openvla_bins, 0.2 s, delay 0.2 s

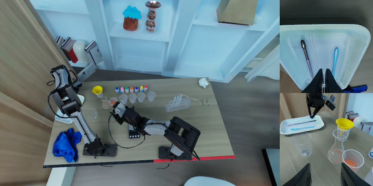R -161 106 906, -80 -30 52, 54 -75 40, 42. L -466 38 1027, -8 70 71, 96 24 -13, 6. Camera 987, 1 -47 -88

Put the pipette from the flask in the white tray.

128 128 128 128 128 128 109 128 129 129 128 128 128 11
